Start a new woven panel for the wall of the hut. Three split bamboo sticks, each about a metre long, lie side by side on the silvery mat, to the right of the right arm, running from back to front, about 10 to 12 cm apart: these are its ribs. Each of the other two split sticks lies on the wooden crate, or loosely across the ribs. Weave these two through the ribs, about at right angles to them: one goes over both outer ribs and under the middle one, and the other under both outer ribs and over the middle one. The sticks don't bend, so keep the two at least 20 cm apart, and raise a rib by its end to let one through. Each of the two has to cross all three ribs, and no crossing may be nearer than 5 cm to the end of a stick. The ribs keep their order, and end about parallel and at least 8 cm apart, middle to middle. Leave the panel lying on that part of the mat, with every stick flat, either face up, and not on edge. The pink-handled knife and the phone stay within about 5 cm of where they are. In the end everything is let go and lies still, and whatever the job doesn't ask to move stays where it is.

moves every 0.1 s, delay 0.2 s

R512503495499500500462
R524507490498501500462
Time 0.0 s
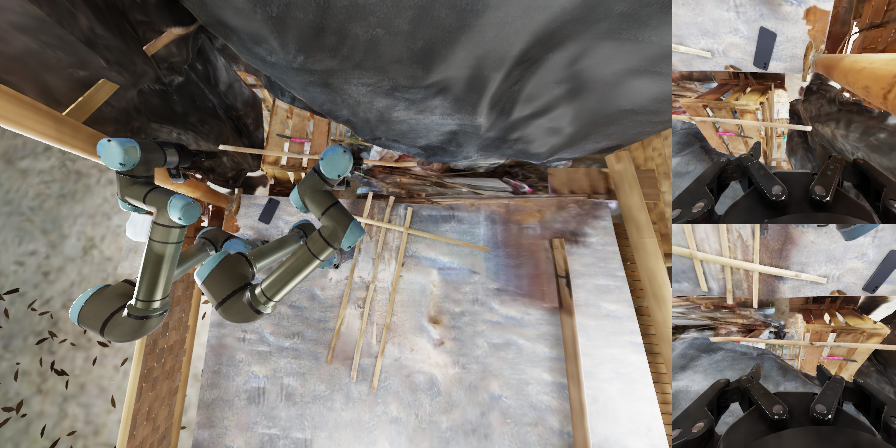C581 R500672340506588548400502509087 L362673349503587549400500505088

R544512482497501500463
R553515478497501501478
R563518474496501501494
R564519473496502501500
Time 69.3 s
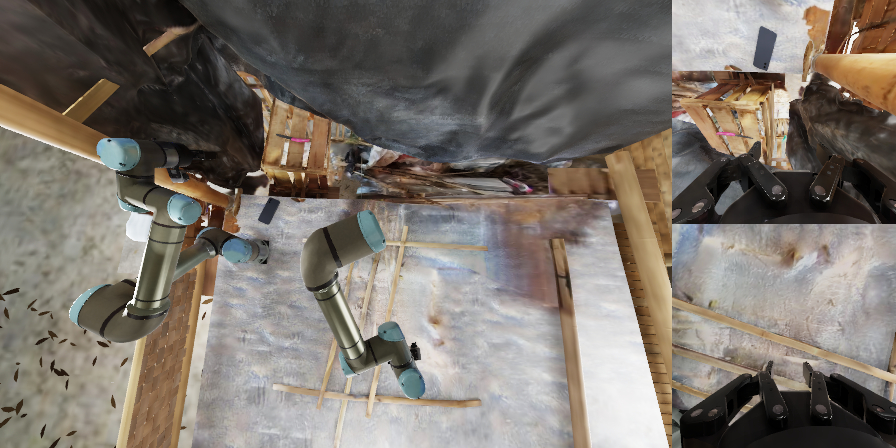C581 R549737159500600501514501401050 L362673349503587549400500505088

R514486572500461500500
R514486572500461500500
R513486572500460500500
R513486573500460500500
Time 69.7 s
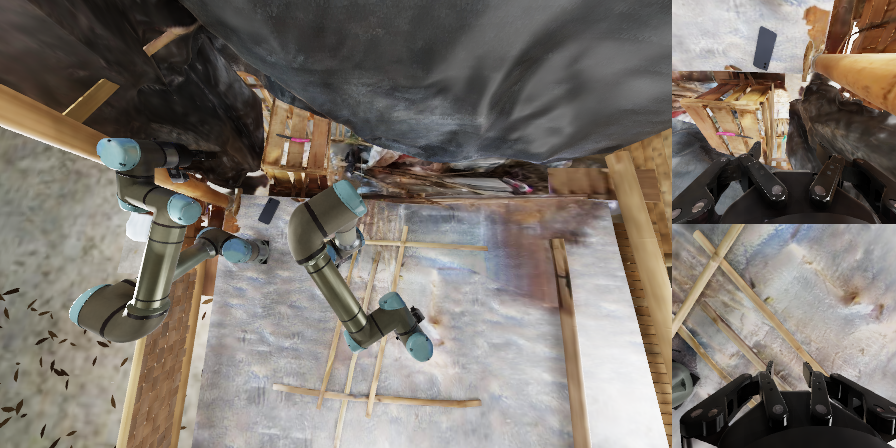C581 R555732186500600500560500420050 L362673349503587549400500505088

R512487566500464500500
R511489559500468500500
R508493542500477500500
R506494531500483500500
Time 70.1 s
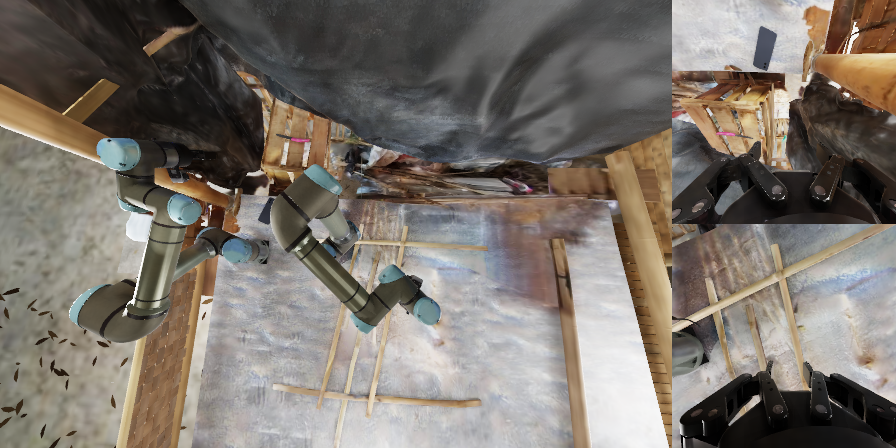C581 R559727211500600500590500457050 L362673349503587549400500505088

R503496514500492500500
R502497506500497500500
hold
hold
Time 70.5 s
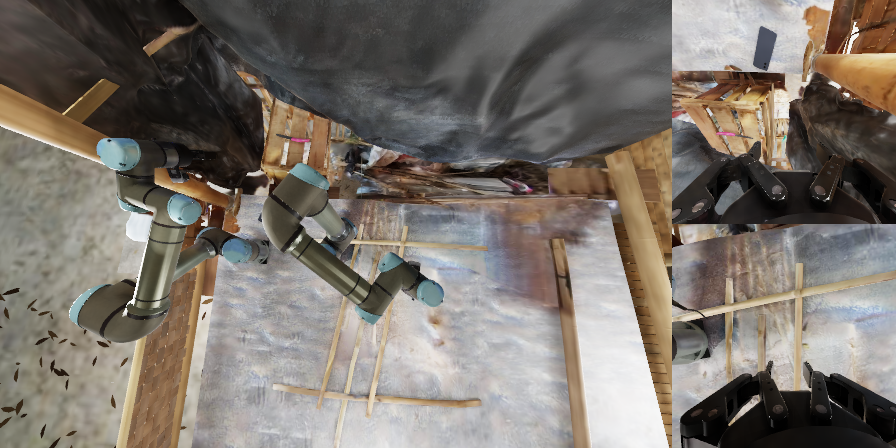C581 R561726221500600500597500475050 L362673349503587549400500505088

hold
R491507499
R481514498
R467526497
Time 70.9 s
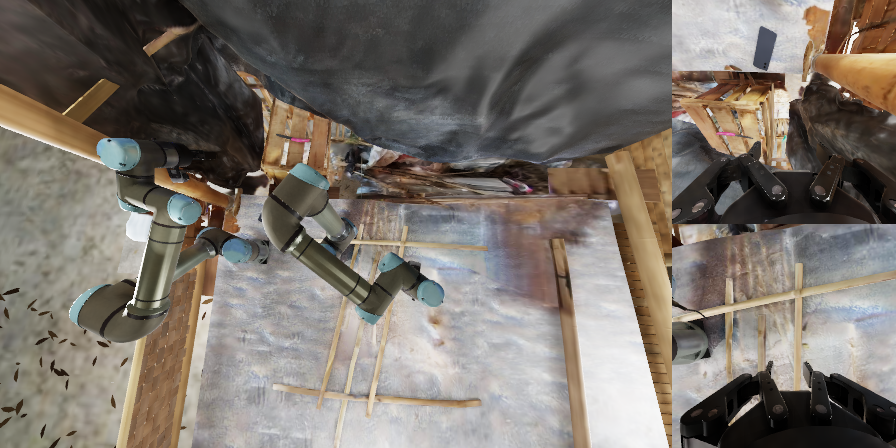C581 R561726221500600500597500475050 L362673349503587549400500505088

R461531496
R459533496
R462530496
R471523498
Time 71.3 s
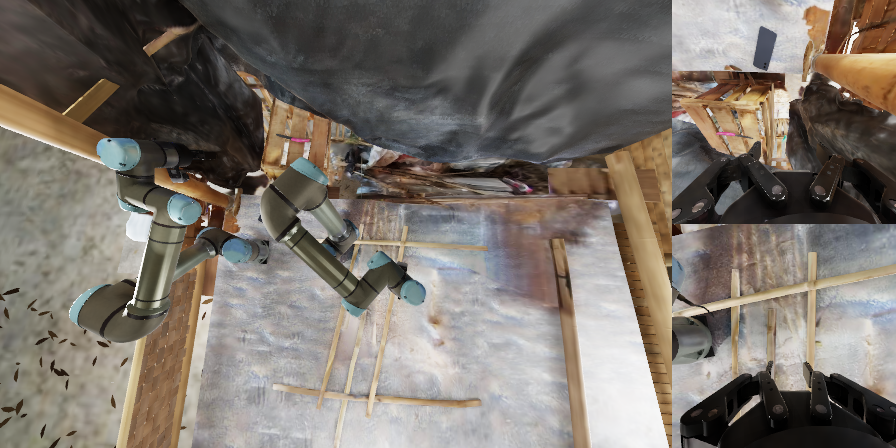C581 R550735220500600501597500475050 L362673349503587549400500505088

R479517498
R490508499
R496504499
R500500501
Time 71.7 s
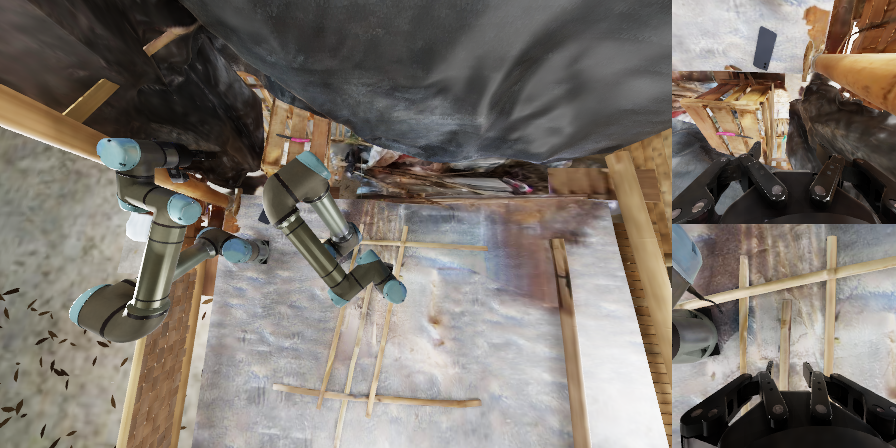C581 R540743219500600501597500475050 L362673349503587549400500505088

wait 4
R499514498
R498527496
R497543493
R497548492
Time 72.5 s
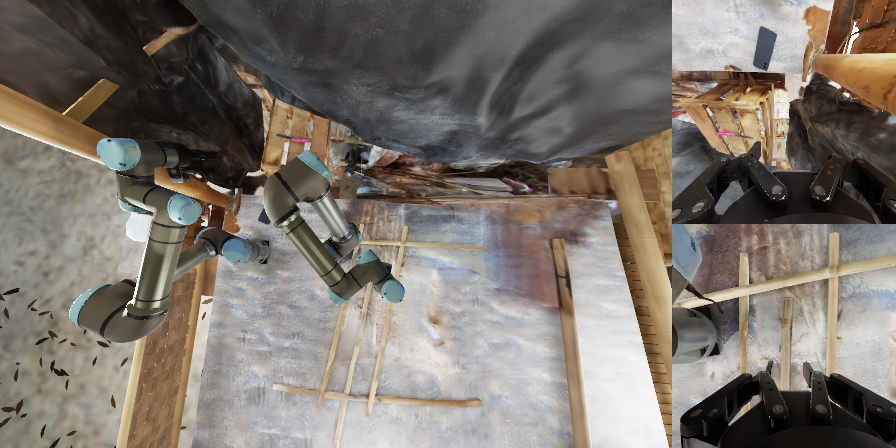C581 R539745219500600500597500475050 L362673349503587549400500505088

R497548493
R497543494
R498531496
R498522497
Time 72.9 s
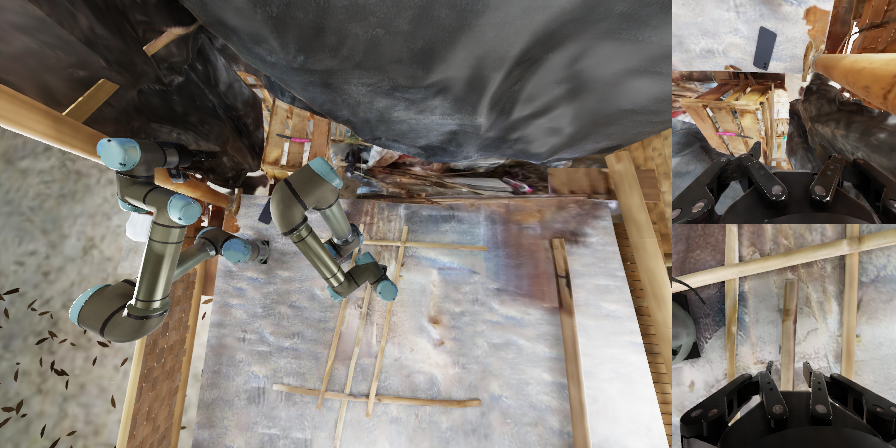C581 R538762216500600500597500475050 L362673349503587549400500505088

R499514499
R499513500
R500508500
R500504500
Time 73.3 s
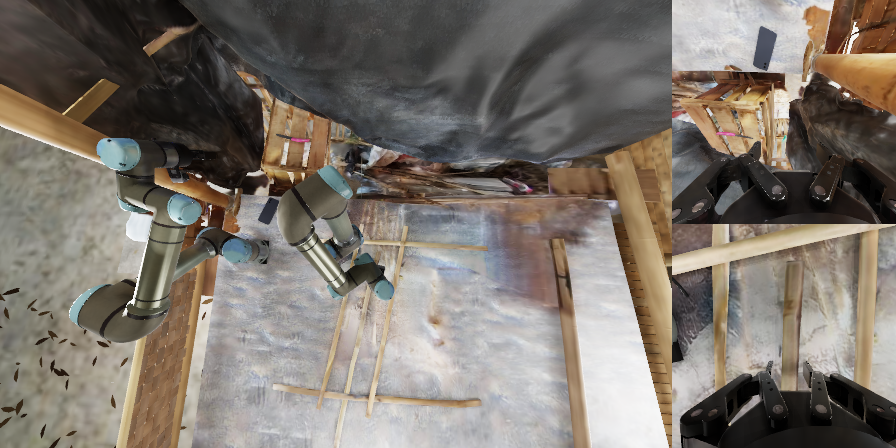C581 R537770215500600500597500475050 L362673349503587549400500505088

R500501500500500500460
R500500500500500500460
R500500500500500500460
R500500500500500500466
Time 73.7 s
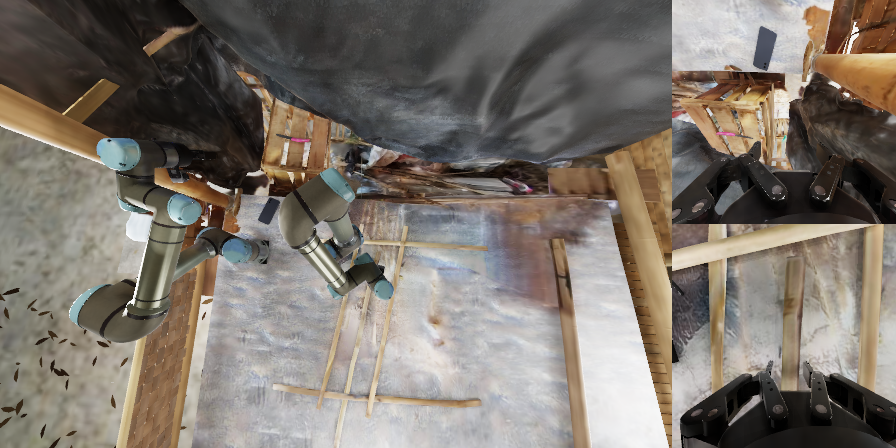C581 R538772215500600500597500475042 L362673349503587549400500505088

R500500500500500500472
R500500500500500500471
R500500500500500500471
hold
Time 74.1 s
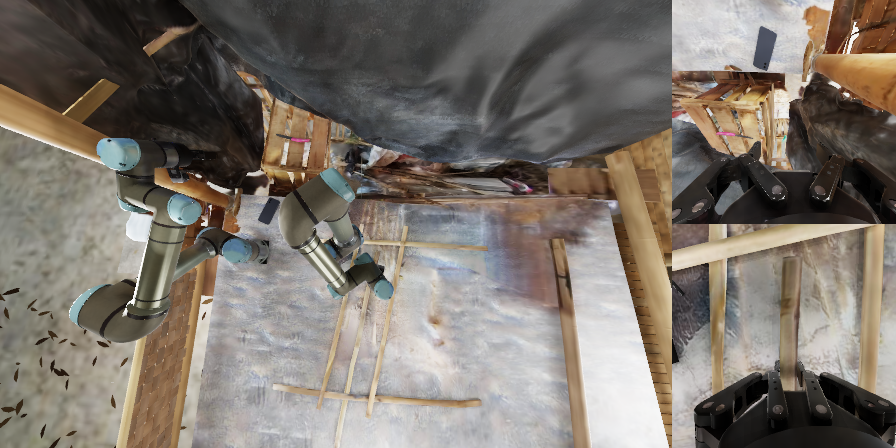C581 R537772215500600500597500475029 L362673349503587549400500505088

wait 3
R503498510
R506496520
R509496532
R510498536
R511500539
R511501540
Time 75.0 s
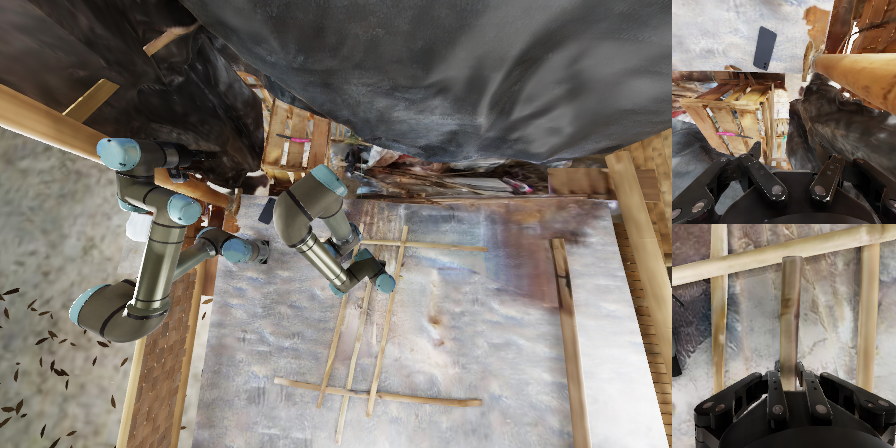C581 R540770223500600500597500475029 L362673349503587549400500505088

R511501540
R511500539
R512499538
R512499538
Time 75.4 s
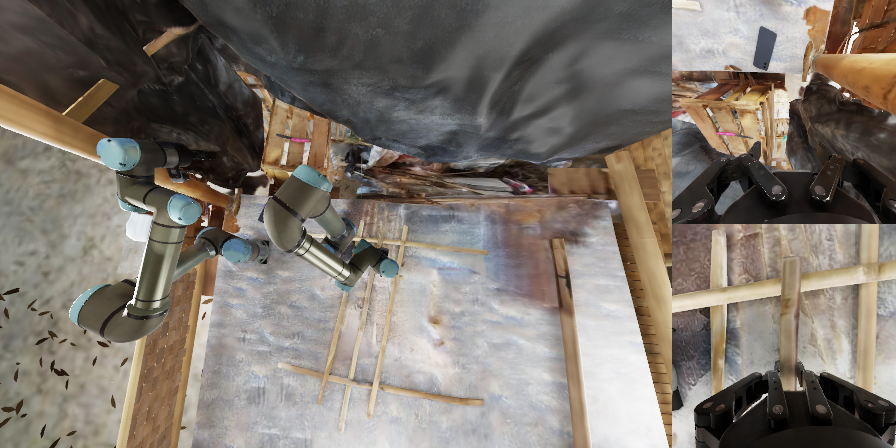C581 R544771237500600500597500475028 L362673349503587549400500505088

R510500533
R508500526
R504500513
R502500505
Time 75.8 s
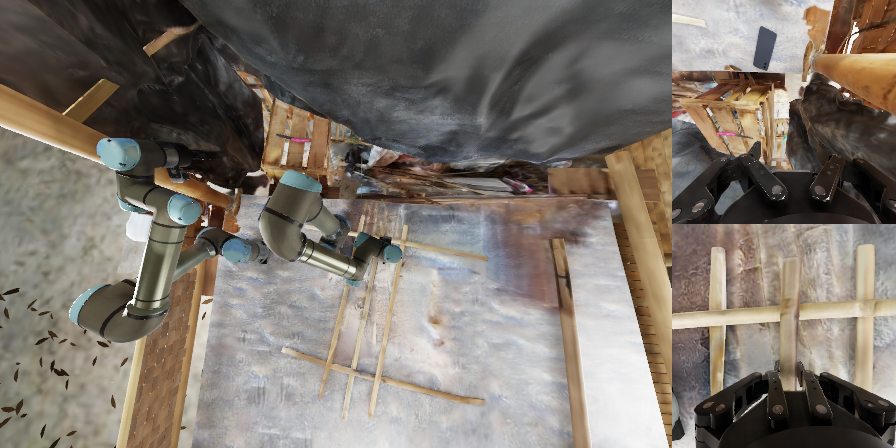C581 R547771250500600500597500475028 L362673349503587549400500505088

hold
hold
R502500507
R504500513
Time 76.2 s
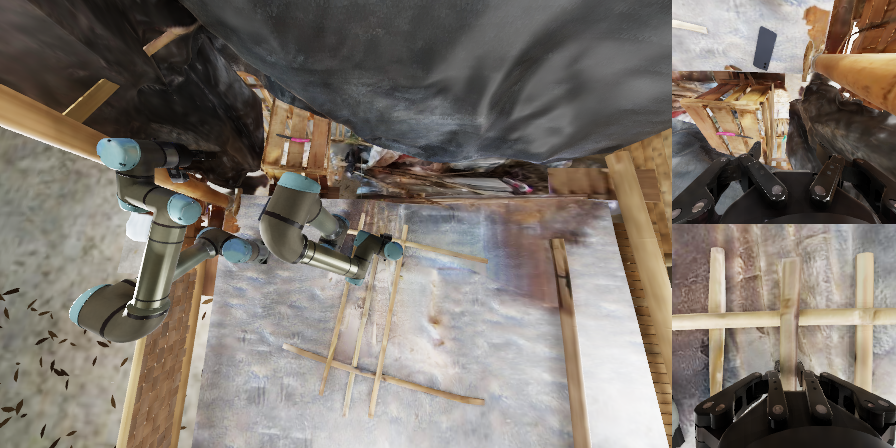C581 R548771252500600500597500475028 L362673349503587549400500505088

R504502515
R504504511499500500490
R502507505
R501508502497500501490
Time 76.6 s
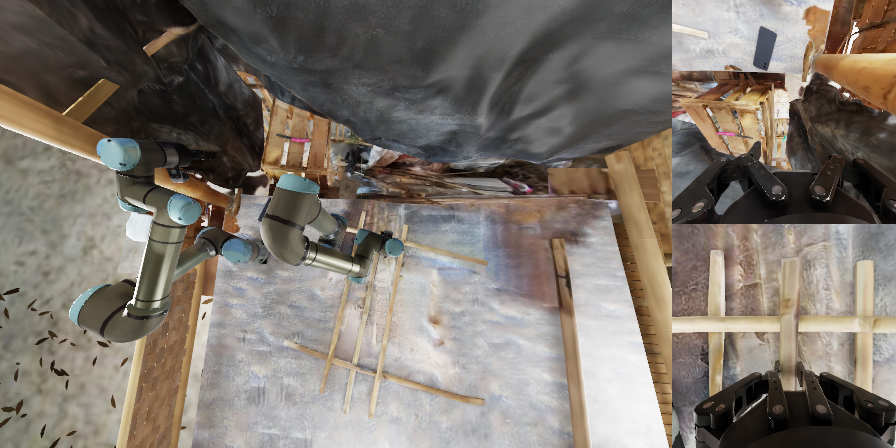C581 R549771256500600500597500475028 L362673349503587549400500505088

R500500500500500500490
R500500500
hold
R498498500
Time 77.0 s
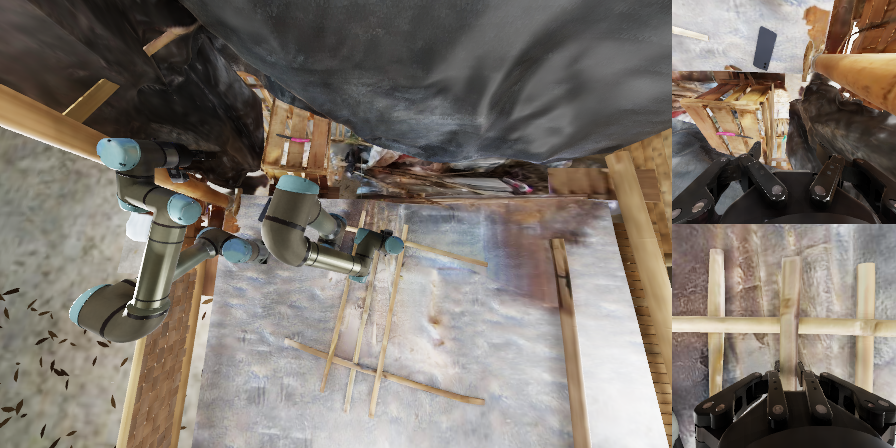C581 R550771257500600499597500475029 L362673349503587549400500505088

hold
hold
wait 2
R500500500500500500522
R500500500500500500522
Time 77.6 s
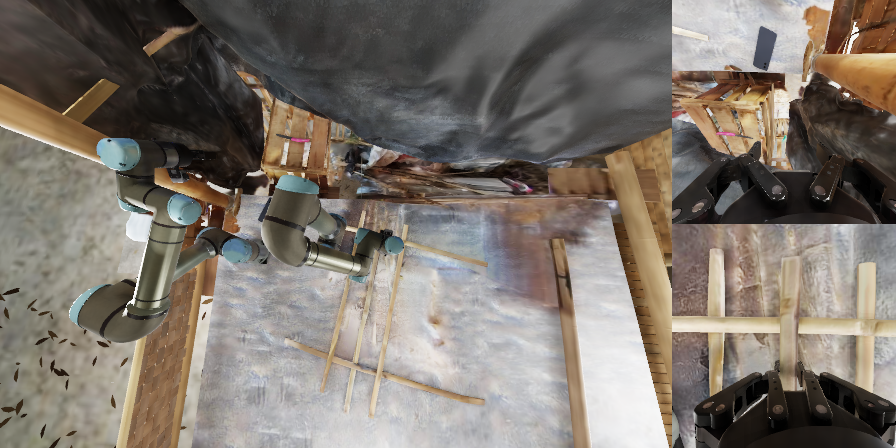C581 R549771257500600499597500475028 L362673349503587549400500505088

R500500500500500500522
R500500500500500500516
hold
hold
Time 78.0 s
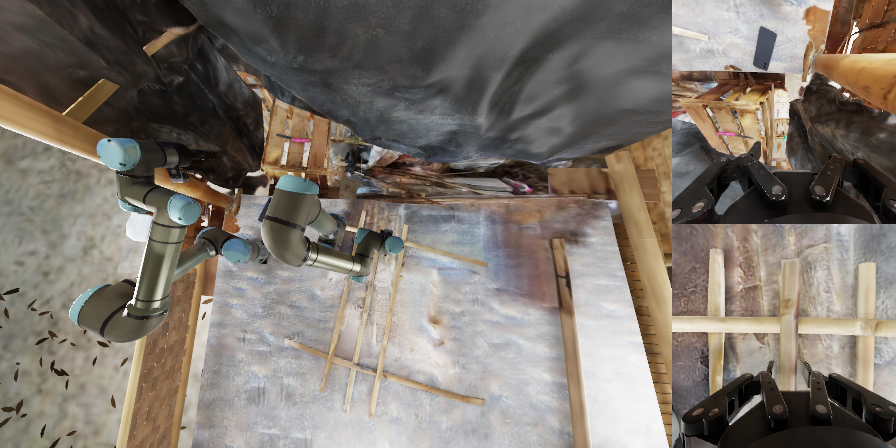C581 R549771257500600499597500475049 L362673349503587549400500505088

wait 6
R500488500
R500475500
R502455499500500500537
R503446499501500500537
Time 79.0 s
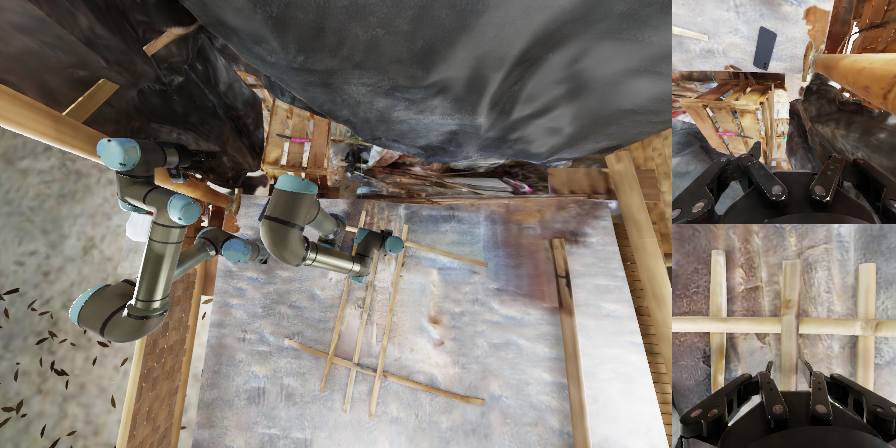C581 R549769257499600499597500475050 L362673349503587549400500505088

R507436498501500499537
R510433498500500499525
R512439498500500499512
R510446498
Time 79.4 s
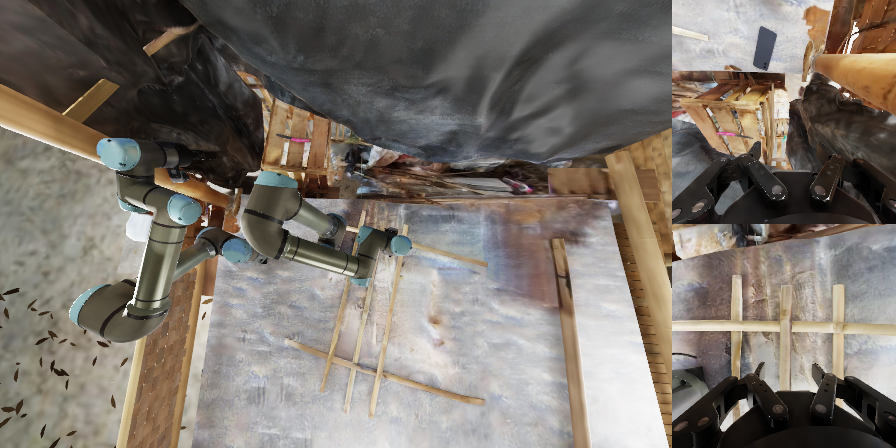C581 R550749257500600500597500475081 L362673349503587549400500505088

R507462499
R505471499
R503487500
R502493500
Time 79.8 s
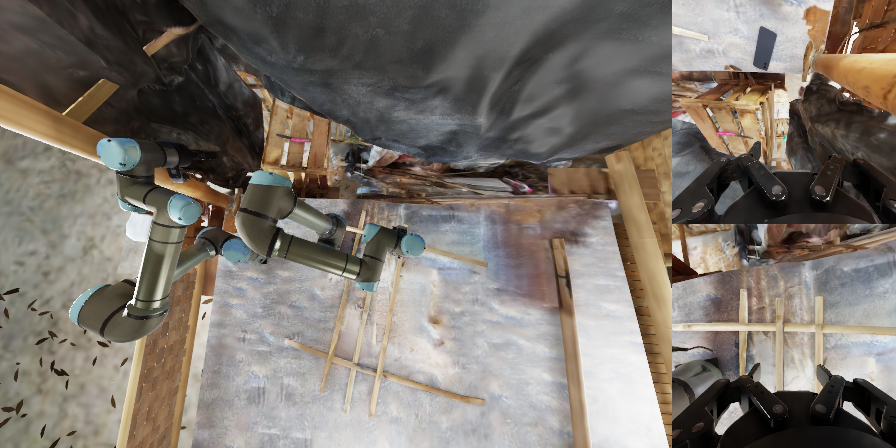C581 R553731256500600500597500475088 L362673349503587549400500505088

hold
hold
hold
hold
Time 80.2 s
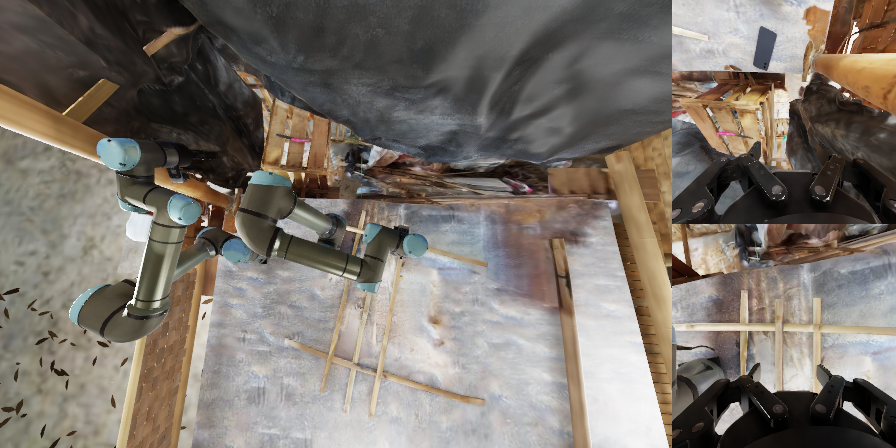C581 R554729256500600500597500475088 L362673349503587549400500505088

hold
hold
hold
hold
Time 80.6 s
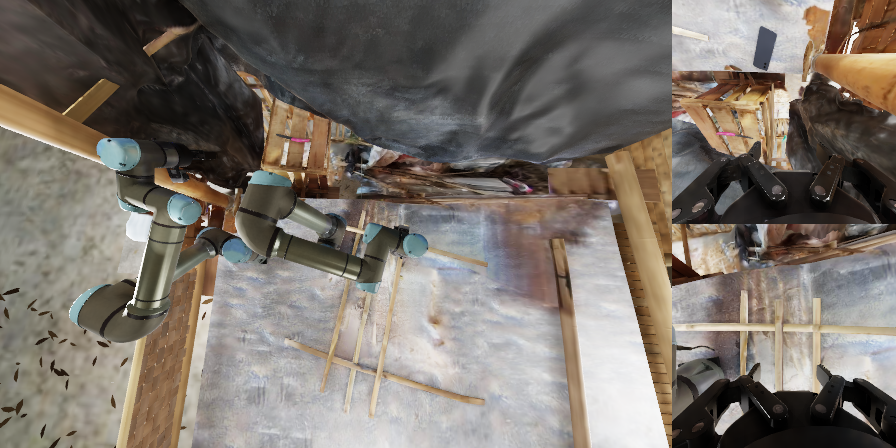C581 R554729256500600500597500475088 L362673349503587549400500505088

hold
hold
hold
hold
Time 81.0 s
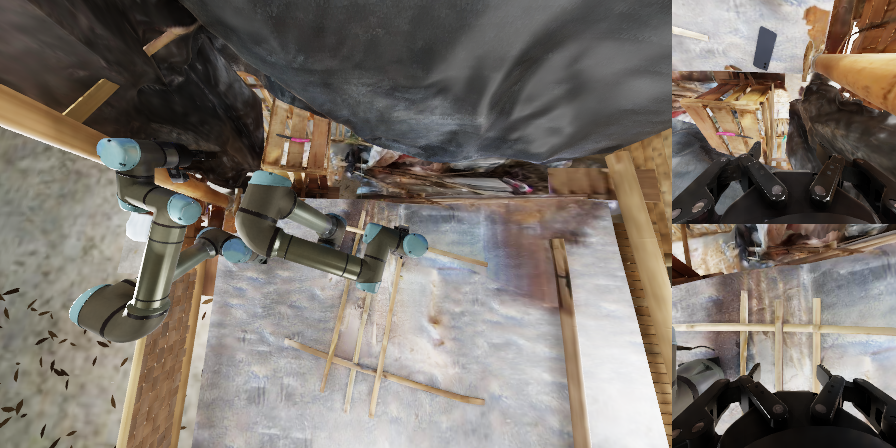C581 R554729256500600500597500475088 L362673349503587549400500505088

done
